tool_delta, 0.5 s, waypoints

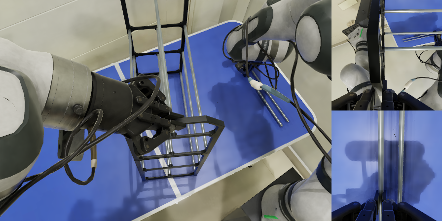R 321 905 583, 1 100 -1, 91 0 42, 8. L 19 424 174, 75 66 8, -10 -1 100, 12. Camera 918, 0 91 42, 100 0 0

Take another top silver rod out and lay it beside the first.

R497494498502500501492 L499494502503501499488
